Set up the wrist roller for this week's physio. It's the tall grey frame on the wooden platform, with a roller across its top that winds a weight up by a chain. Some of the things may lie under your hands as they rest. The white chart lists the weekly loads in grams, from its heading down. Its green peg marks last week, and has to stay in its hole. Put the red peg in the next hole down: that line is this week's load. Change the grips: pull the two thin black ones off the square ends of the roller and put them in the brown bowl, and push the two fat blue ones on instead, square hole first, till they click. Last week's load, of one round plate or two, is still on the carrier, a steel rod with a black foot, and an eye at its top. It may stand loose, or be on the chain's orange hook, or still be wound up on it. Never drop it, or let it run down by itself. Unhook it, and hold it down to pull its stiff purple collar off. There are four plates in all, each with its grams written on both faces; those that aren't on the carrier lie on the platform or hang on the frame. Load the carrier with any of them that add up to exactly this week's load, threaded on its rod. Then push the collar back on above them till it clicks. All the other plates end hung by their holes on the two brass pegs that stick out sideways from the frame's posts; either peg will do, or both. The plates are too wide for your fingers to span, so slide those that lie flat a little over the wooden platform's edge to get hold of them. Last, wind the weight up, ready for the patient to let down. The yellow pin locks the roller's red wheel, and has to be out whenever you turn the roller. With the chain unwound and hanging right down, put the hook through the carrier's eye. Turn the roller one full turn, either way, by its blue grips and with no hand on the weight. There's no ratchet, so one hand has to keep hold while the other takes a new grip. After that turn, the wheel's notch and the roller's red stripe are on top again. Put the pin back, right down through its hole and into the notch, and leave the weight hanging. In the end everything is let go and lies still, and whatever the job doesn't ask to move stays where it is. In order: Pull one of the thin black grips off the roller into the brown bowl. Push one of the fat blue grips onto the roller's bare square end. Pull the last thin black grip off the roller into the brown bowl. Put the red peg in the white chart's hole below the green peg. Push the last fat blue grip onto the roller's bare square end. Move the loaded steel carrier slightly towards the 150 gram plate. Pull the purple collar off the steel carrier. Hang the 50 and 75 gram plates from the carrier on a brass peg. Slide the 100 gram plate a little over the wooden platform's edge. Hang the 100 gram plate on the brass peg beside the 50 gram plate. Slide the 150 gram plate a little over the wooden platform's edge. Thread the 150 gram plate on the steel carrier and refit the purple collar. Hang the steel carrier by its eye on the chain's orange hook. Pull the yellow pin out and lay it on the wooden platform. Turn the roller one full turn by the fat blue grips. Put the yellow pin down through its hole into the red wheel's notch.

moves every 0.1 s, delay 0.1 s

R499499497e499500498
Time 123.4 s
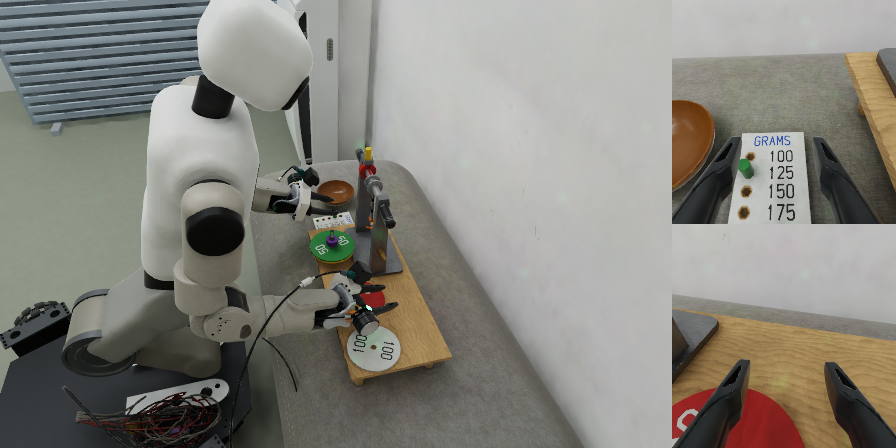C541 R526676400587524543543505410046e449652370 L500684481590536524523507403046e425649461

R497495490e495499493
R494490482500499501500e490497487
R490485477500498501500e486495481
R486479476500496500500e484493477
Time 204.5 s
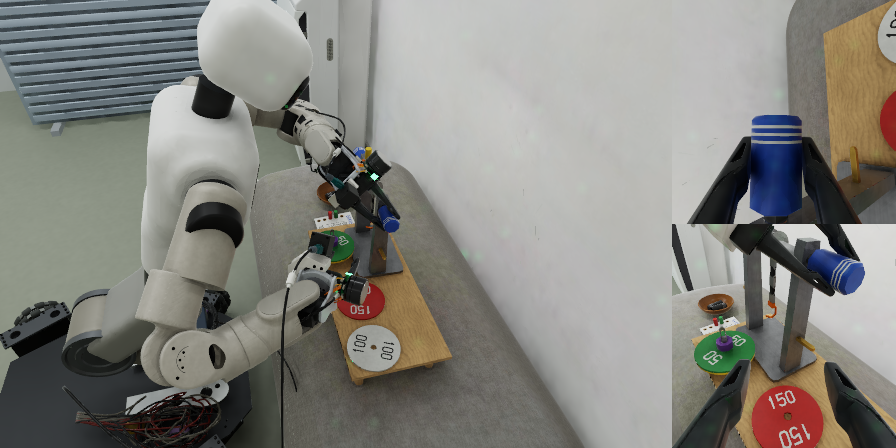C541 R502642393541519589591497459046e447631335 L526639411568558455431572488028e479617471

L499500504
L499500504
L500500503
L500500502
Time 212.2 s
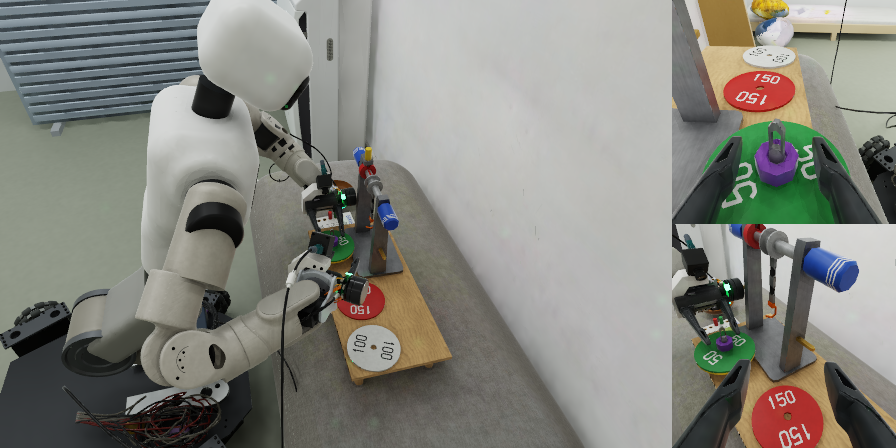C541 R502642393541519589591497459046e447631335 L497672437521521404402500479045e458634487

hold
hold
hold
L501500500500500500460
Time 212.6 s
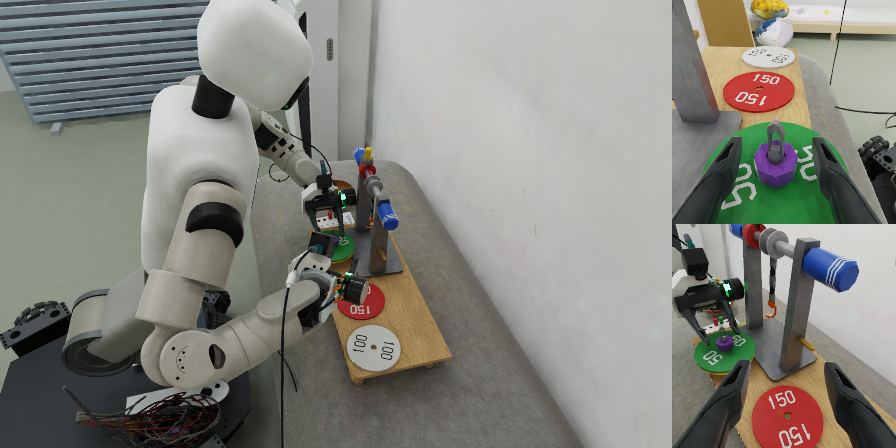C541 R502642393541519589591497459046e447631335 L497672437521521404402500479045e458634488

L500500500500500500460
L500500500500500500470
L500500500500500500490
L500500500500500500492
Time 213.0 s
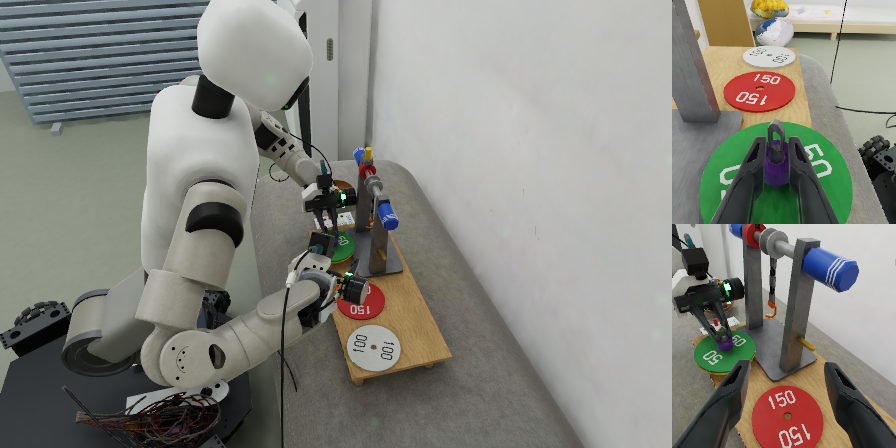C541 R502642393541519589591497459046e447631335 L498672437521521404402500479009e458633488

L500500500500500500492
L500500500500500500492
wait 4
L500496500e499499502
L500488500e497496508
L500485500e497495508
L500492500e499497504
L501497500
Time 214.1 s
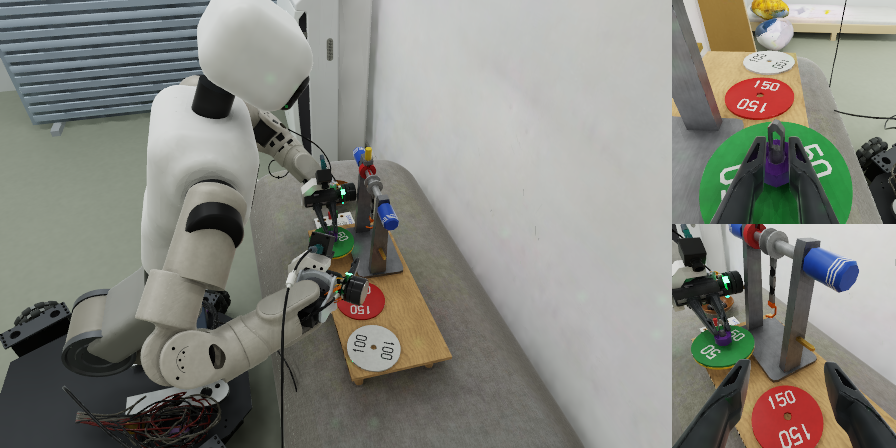C541 R502642393541519589591497459046e447631335 L497668437521521405402500479009e457632490

hold
hold
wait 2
L500501498499499499492e499502499
L499503493498495497492e495506497
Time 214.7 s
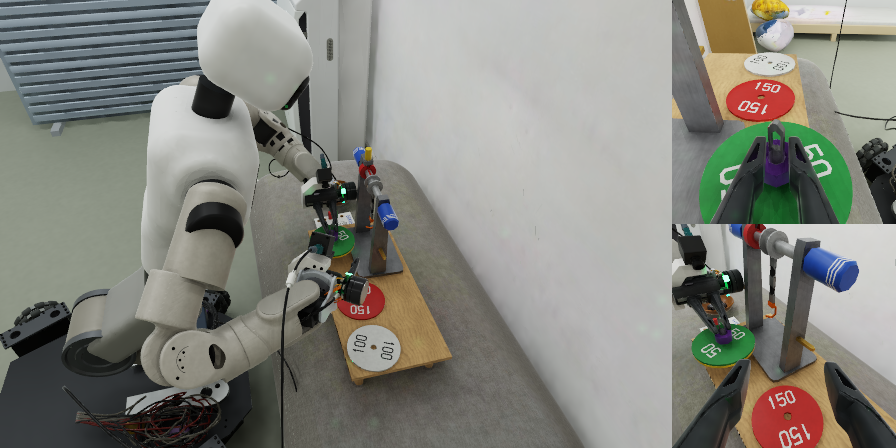C541 R502642393541519589591497459046e447631335 L498668437522521405402501478009e456633490

L498504486498491495492e490510496
L497504482498488494492e486513494
L498502482497484494492e483514493
L499500484496481495492e482514492
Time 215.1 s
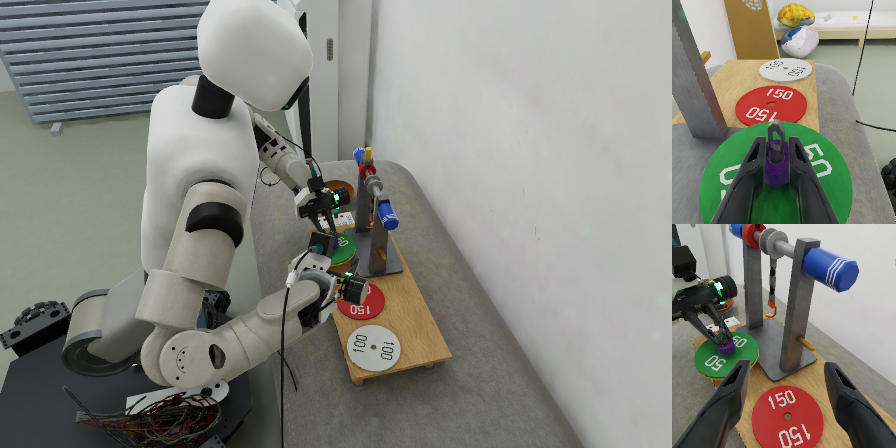C541 R502642393541519589591497459046e447631335 L497670431541516410409508460009e451637488

L499498489496480496492e481513492
L500497493497481498492e482511493
L500497497497484499492e486508494
L500498499498490500492e491505496
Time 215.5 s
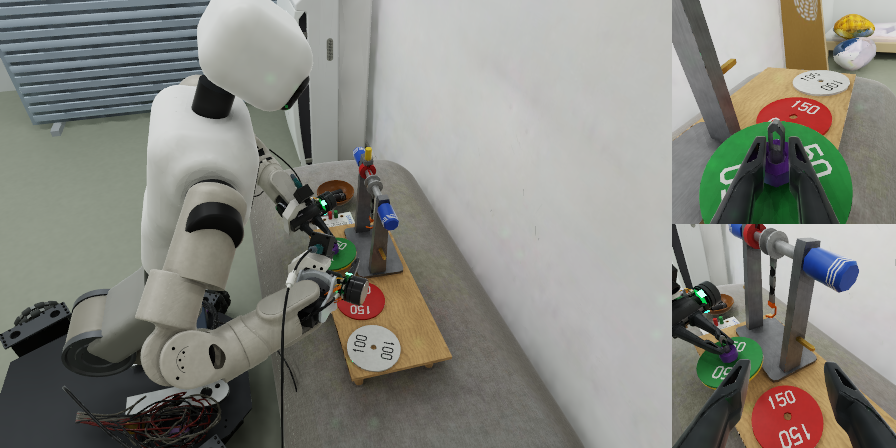C541 R502642393541519589591497459046e447631335 L498669428565510425424510436009e445641486

L500499499499497500492e496502498
hold
hold
hold
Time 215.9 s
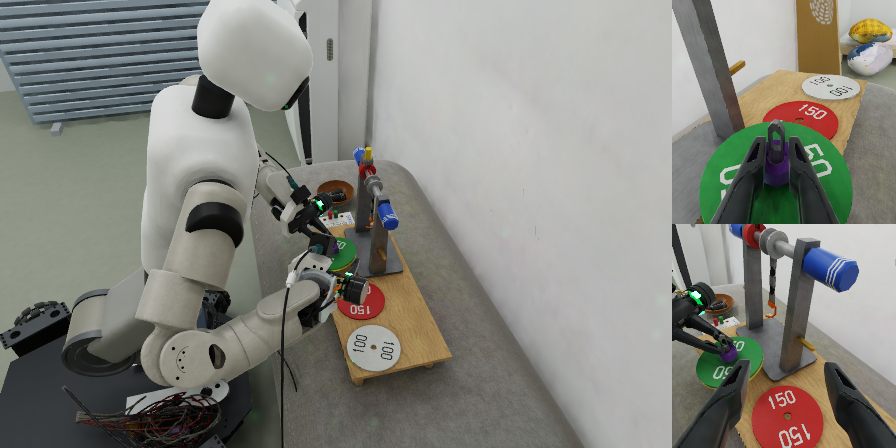C541 R502642393541519589591497459046e447631335 L498668428567509426426509434009e442643484

hold
L500501497500497500492e497503497
L501501493500489501492e490508489
L501500491500479503492e482512480
L501499495498472506492e476514474
L500500503497469508492e474511472
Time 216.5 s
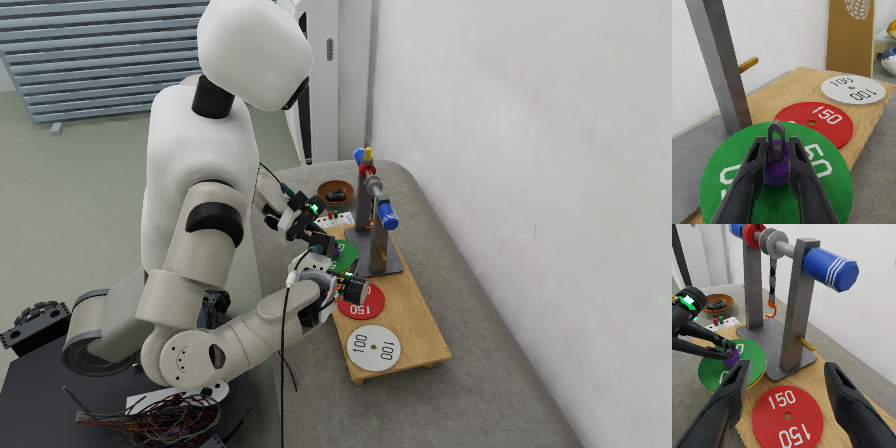C541 R502642393541519589591497459046e447631335 L499669426585513448447507415009e437646478

L498501509497471509492e477507475
L497501508497481507492e485504484
L498500503498493503492e494501493
hold
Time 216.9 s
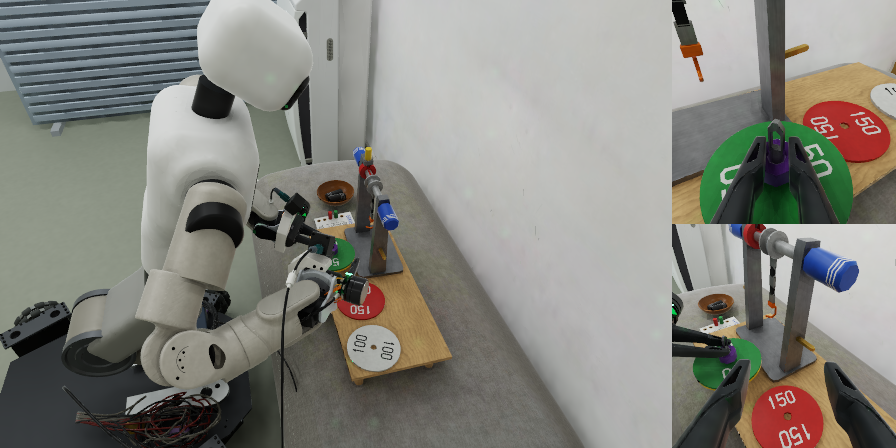C541 R502642393541519589591497459046e447631335 L498669429594520474473501404009e430648471

hold
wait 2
L501503500e501500499
L501509500501500501492e502501497
L500510500e502501497
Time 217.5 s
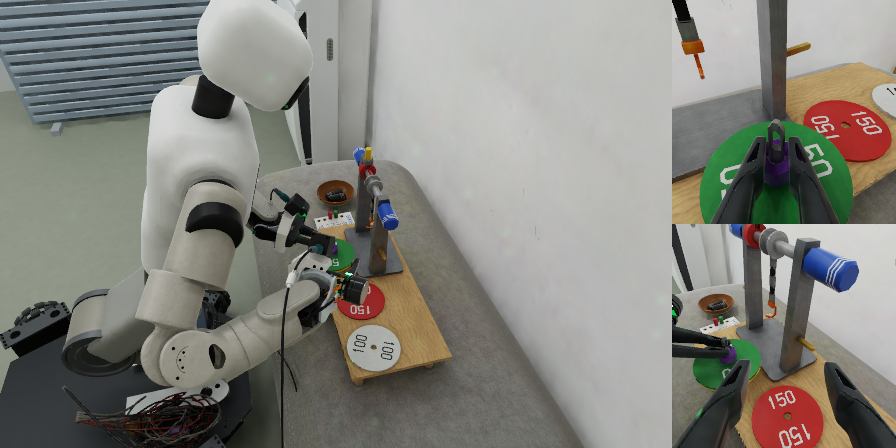C541 R502642393541519589591497459046e447631335 L498671429594521474473501404009e430649470

L500505500e501500498
hold
hold
hold
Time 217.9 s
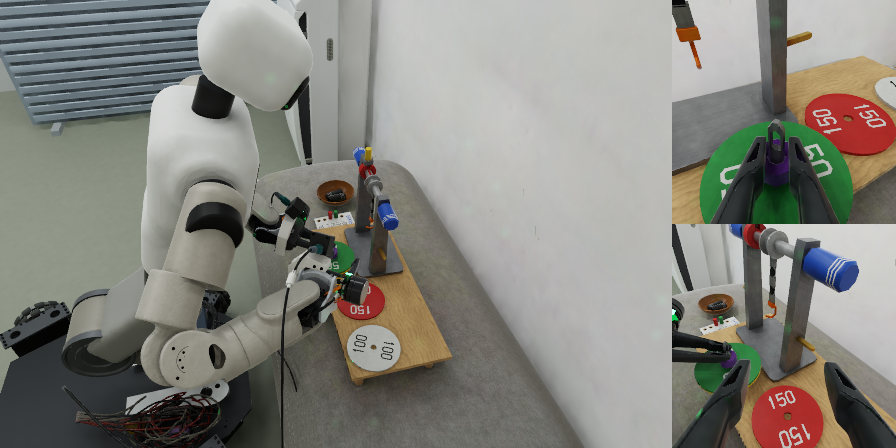C541 R502642393541519589591497459046e447631335 L498672429594521474473501404009e430649470

hold
L500501500500500500528
L500501500500500500528
L500500500500500501520
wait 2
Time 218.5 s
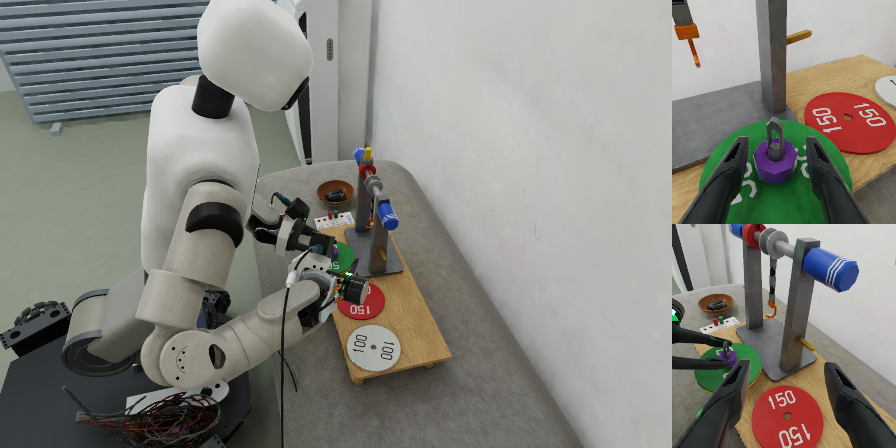C541 R502642393541519589591497459046e447631335 L498672429594521474473501404036e430649470

hold
hold
L500502500501505501500
L501503500501509502500
L501503499501508502500
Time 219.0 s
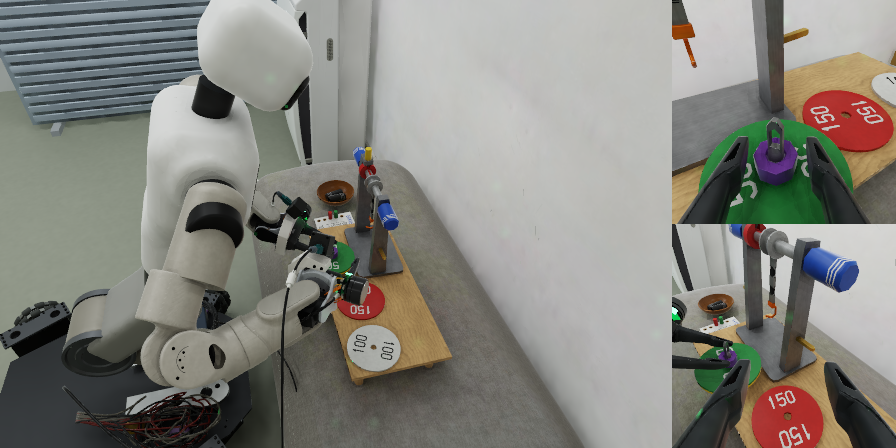C541 R502642393541519589591497459046e447631335 L498673429592523468467501406036e431648471

L500503499501508502500
L499503499501509503500
L500503500502508503500
L500502499501506502500
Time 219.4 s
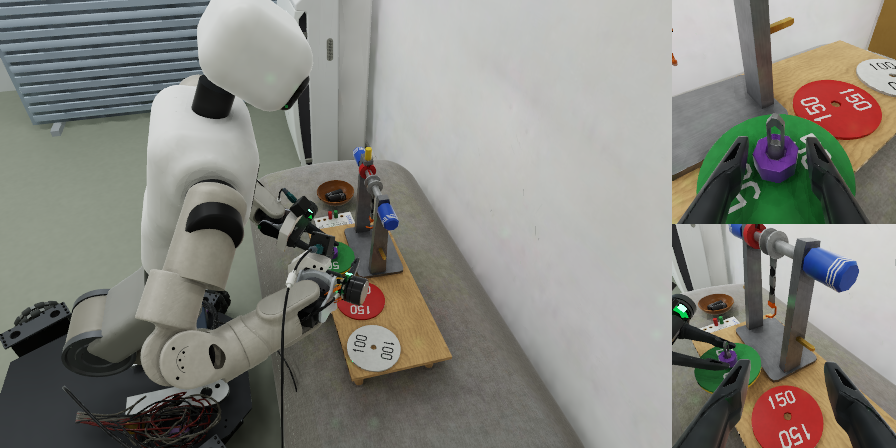C541 R502642393541519589591497459046e447631335 L498674428587527458456501410036e433648475

L500502499501506502500
L499503499501508502500
L500503499501509502500
L500503500501506502500
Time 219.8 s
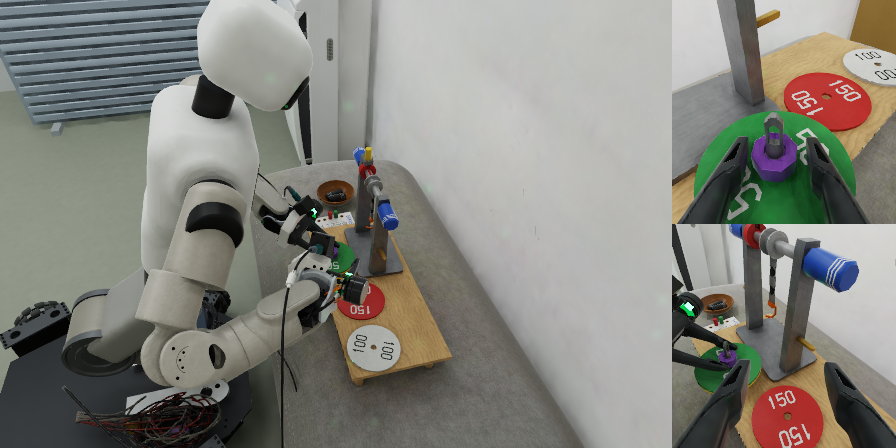C541 R502642393541519589591497459046e447631335 L498675428581530449446501416036e435647477

L500503500501506502500
L499503499501508503500
L500503500502508503500
L500503500501506501500
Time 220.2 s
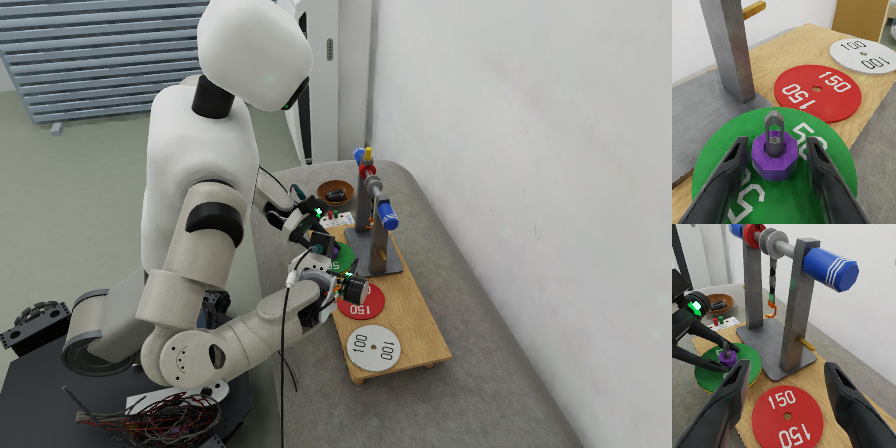C541 R502642393541519589591497459046e447631335 L499676428574534441437500422036e437646479

hold
hold
L499501500500500501464
L499501500500500501464
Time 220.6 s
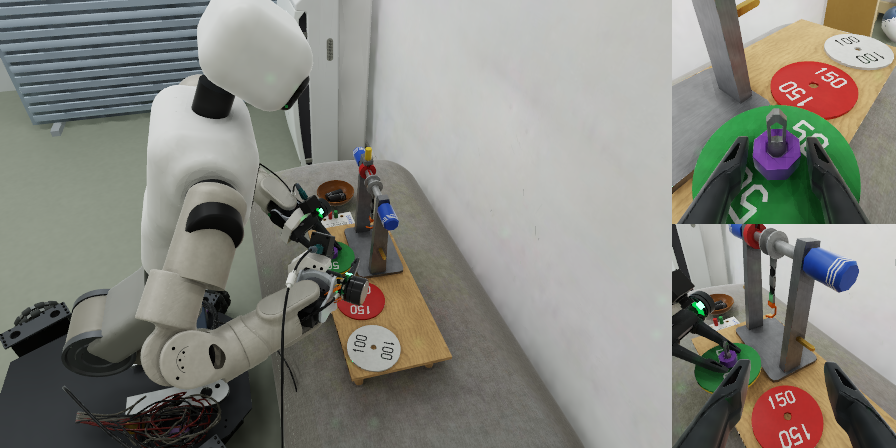C541 R502642393541519589591497459046e447631335 L499676428573534440437500423026e438646479

L499500500501500500476
L500500500501500500476
L500500500500500500476
hold
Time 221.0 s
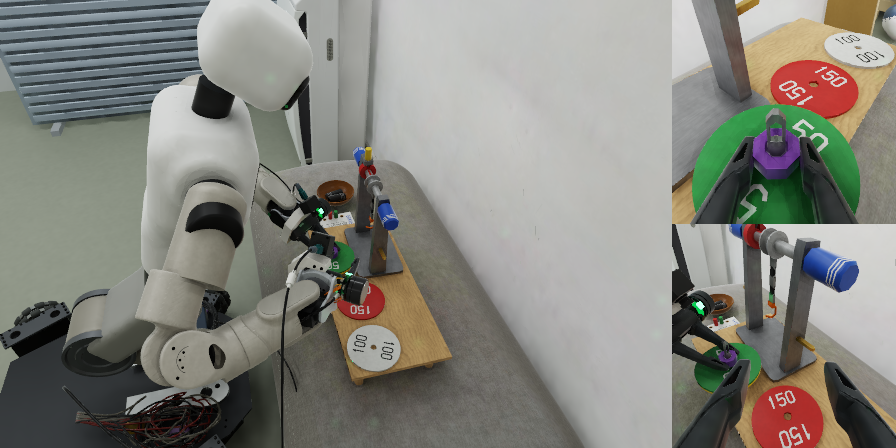C541 R502642393541519589591497459046e447631335 L499676428573534441437500423025e438646480

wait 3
R500501499499501500500e499500500
R503504499498502499500e499501501
R506508498497504498500e500502502
R508512496496506497500e499503502
R509515495495508496500e499504503
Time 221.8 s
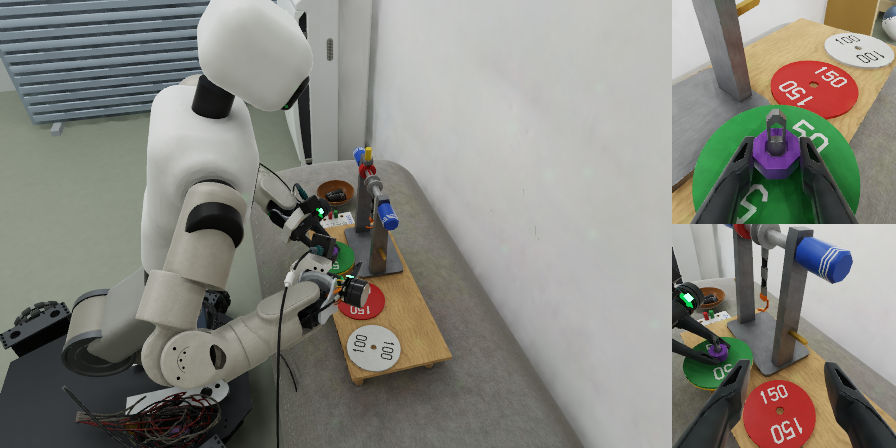C541 R504645392546522586589492454046e447632335 L499676428573534441437500423025e438646480

R511517495494509495500e499506504
R511520495493509494500e500507506
R511521495492509492500e500508506
R510522496491508491500e500508507
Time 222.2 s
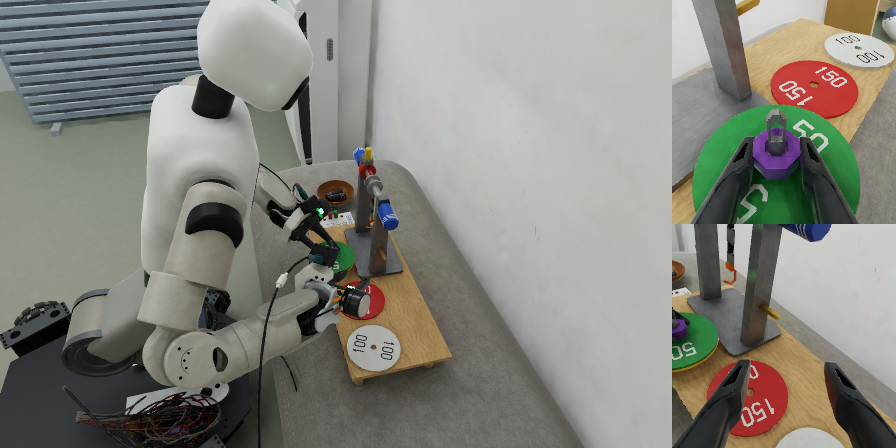C541 R508653390560526576580478444046e446635337 L499676428573534441437500423025e438646480

R508522498490507490500e501509507
R506521500490505488500e501509508
R504520502489503487500e501509508
R501520505489502486500e501509509
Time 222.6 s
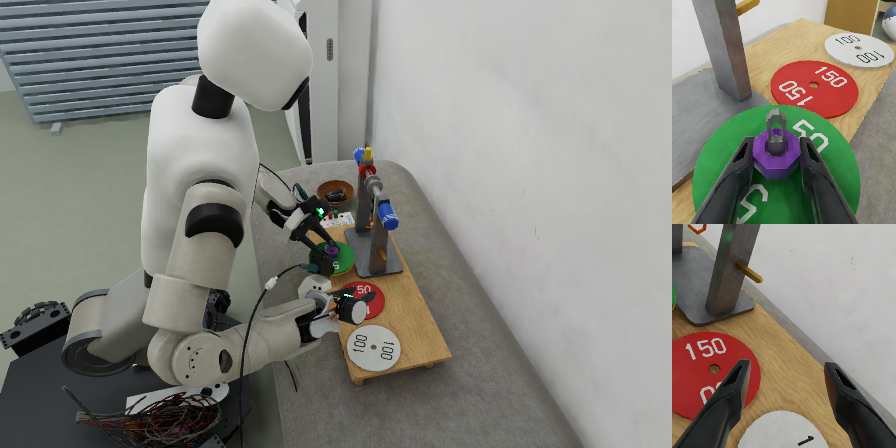C541 R511664390571526565568452445046e447639341 L499676428573534441437500423025e438646480

R498518508489499485500e501509509
R495516512489497485500e501508509
R492513515490495484500e501508510
R489512519491492483500e501508510
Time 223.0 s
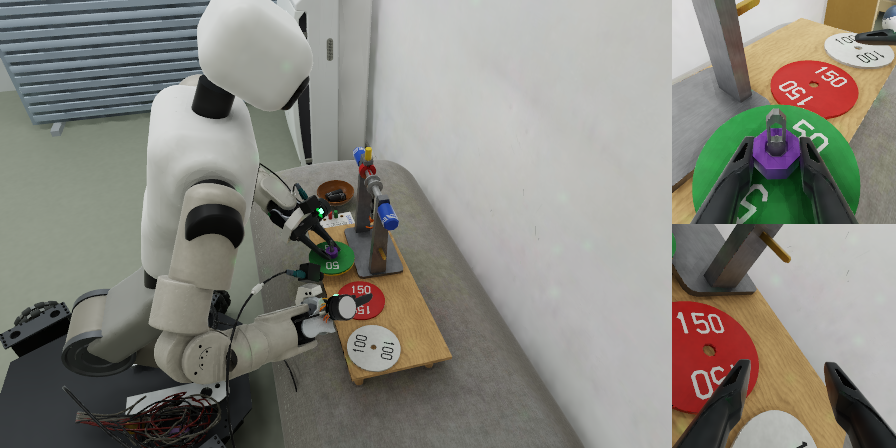C541 R509669394574520565557431456046e447642344 L499676428573534441437500423025e438646480

R486511521492490483500e502507509
R484509522493489484500e502507509
R482508522493488485500e502506509
R481507522494487486500e502505508
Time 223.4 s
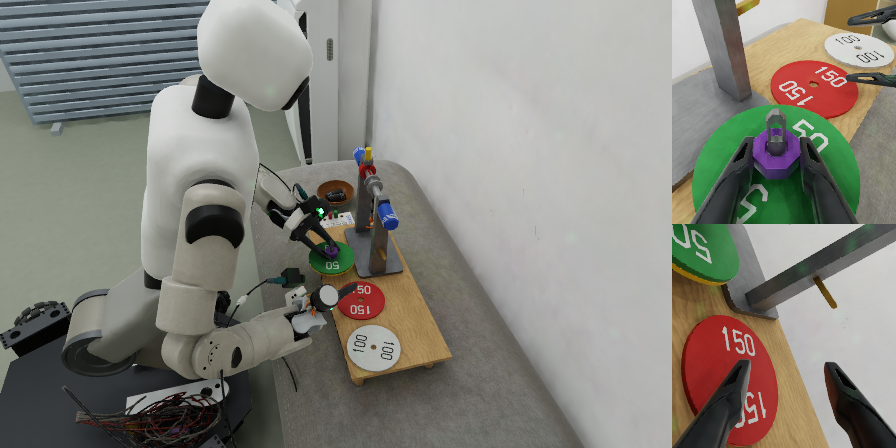C541 R503674403566511574543414475046e448645348 L499676428573534441437500423025e438646480

R480506521496487487500e502505508
R481504518497488488500e501504507
R483504515497489490500e501503506
R486503513498491492500e502503505
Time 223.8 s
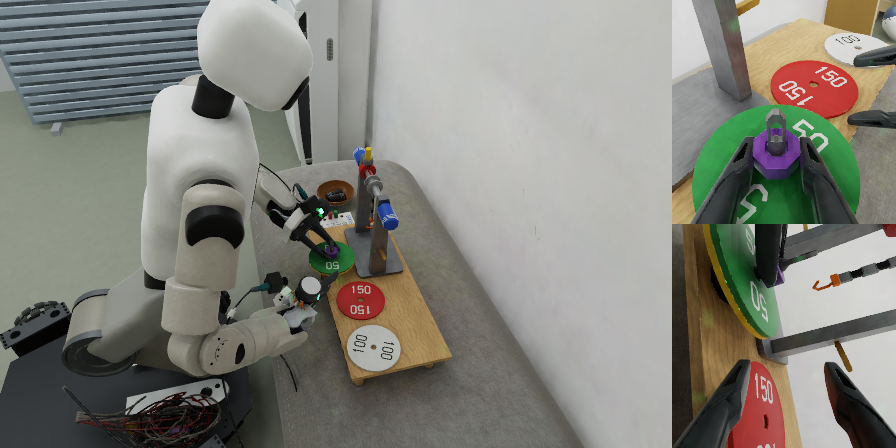C541 R495676411553505585530406487046e449646351 L499676428573534441437500423025e438646480

R489502510499493495500e501502503
R493501505500496497500e501501502
R497501502e500500501
hold
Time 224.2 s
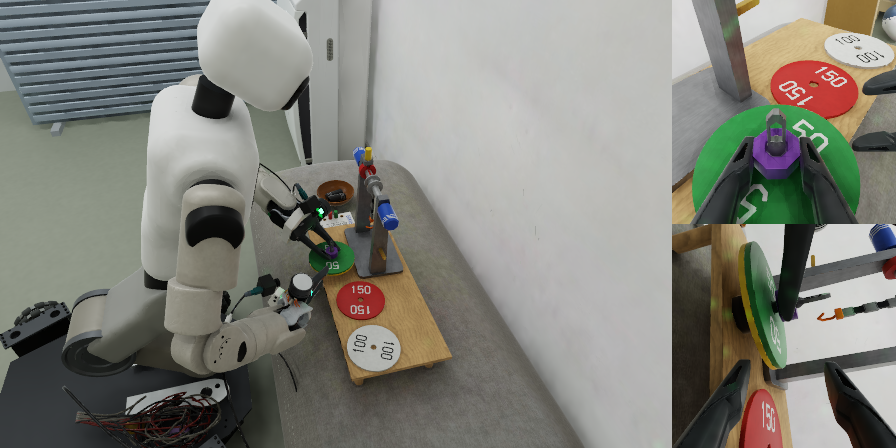C541 R492676414547503588526404490046e449647352 L499676428573534441437500423025e438646480

hold
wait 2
R500501501498498495500e502501501
R500505502494495484500e506503504
R498508504493492477500e509504507
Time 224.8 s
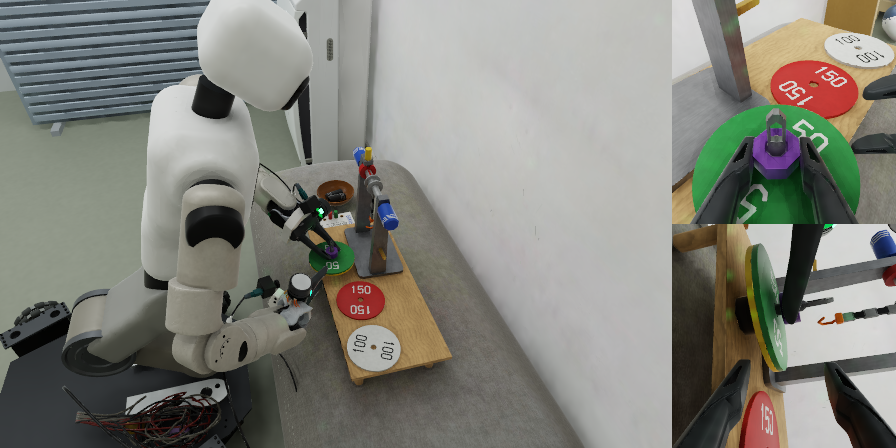C541 R492677414544502590515401495046e450647353 L499676428573534440437500423026e438646480

R497507504495492483500e508503506
R499503502498496493500e504501503
hold
hold
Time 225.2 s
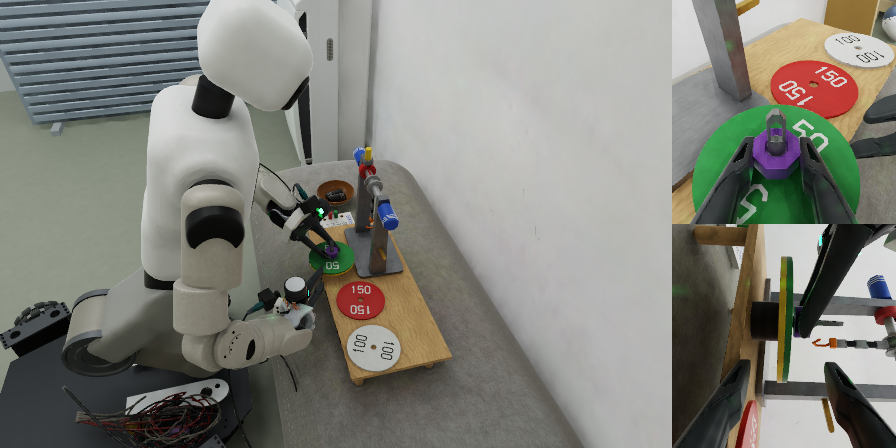C541 R491679415538500592500400500046e452648354 L499676428573534440437500423026e438646480

hold
hold
R500500500500500500478
R500500500500500500478
R500500500500500500489
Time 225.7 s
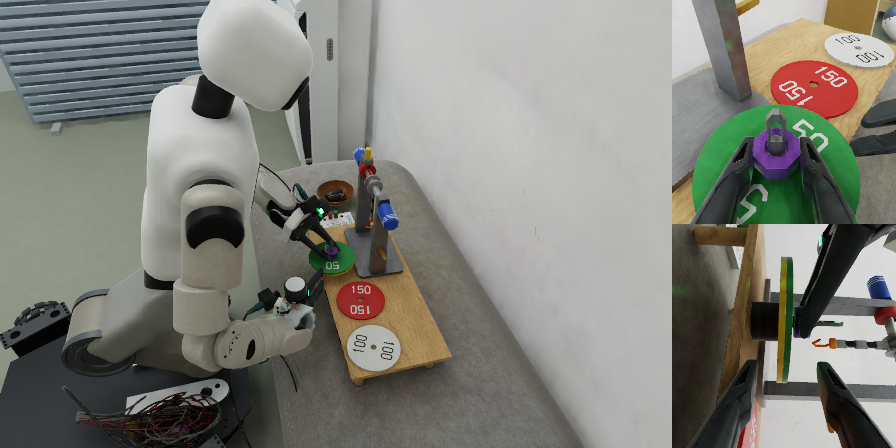C541 R491679415538500593500400500025e452648354 L499676428573534440437500423026e438646480

hold
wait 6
R503501508500501500500e502502505
R509501522500502500500e506507516
R510500525e507507518
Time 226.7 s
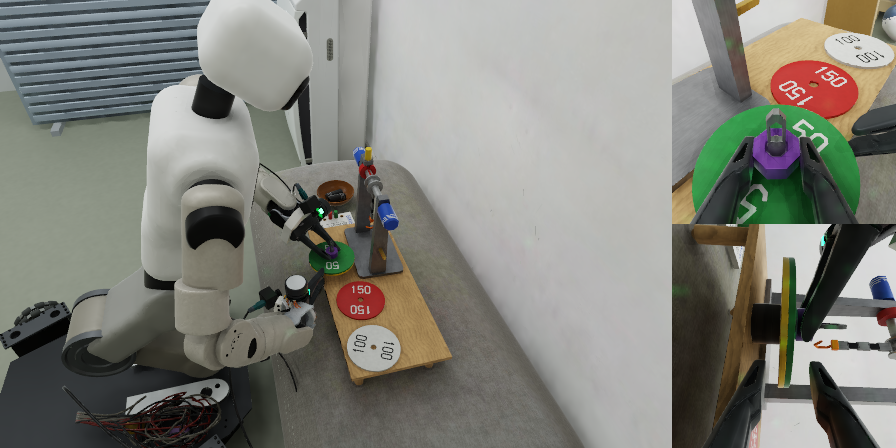C541 R493680419539500592500400501025e453649356 L499676428573534440437500423026e438646480

R505499513e504503509
R501499503
hold
hold
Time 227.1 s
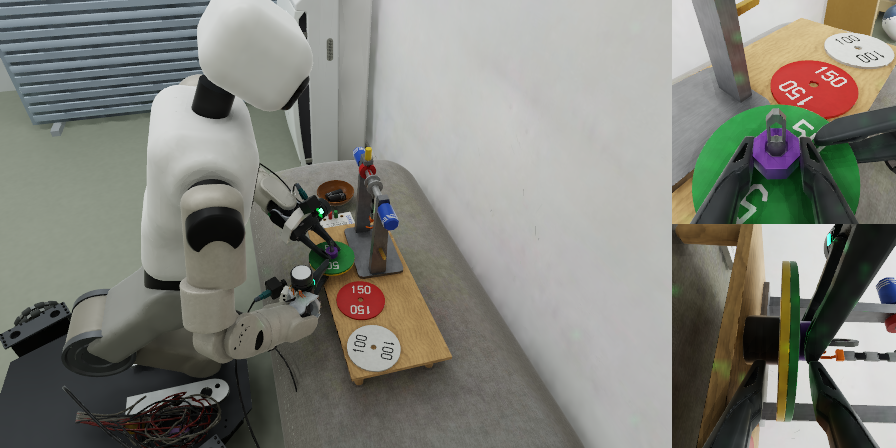C541 R494679423539500592500400500024e454650360 L499676428573534440437500423026e438646480

hold
R500500500499501500476
R500500500499501500476
R499500500500500500490
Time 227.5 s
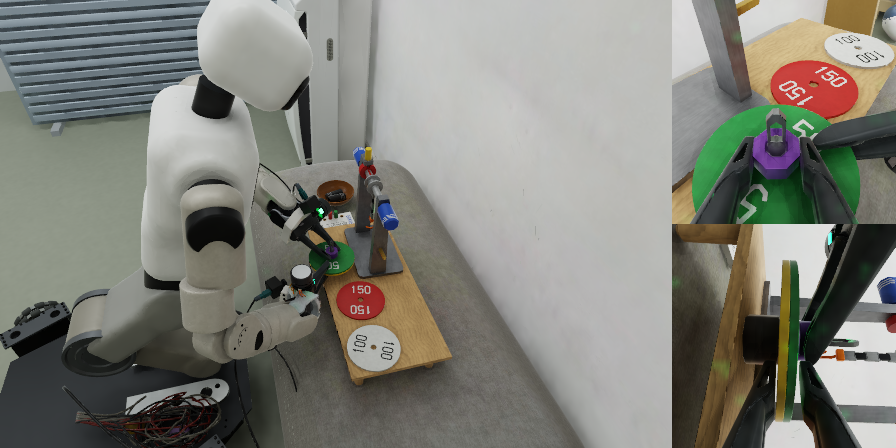C541 R494679423540500592499400500009e454650360 L499676428573534440437500423026e438646480

R499501499500500500491
R500501499500500501491
R500501500500500501491
hold
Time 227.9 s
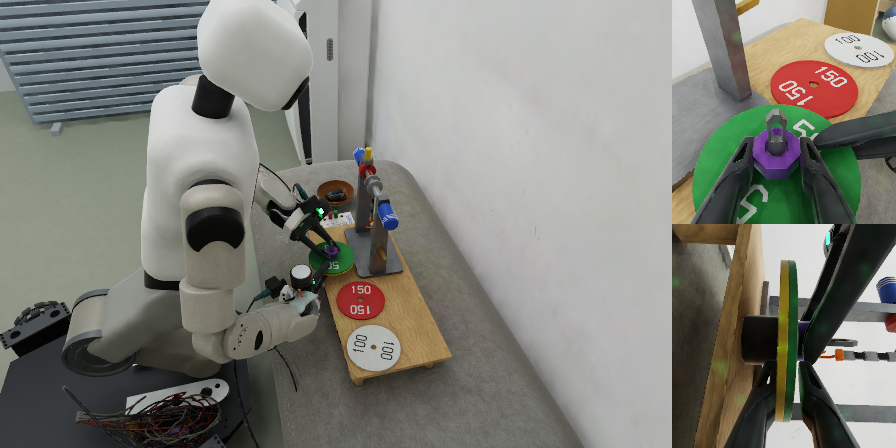C541 R494679423540500592500400500009e454650360 L499676428573534440437500423026e438646480

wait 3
L500494500
L500488500
L501485500
L501486500
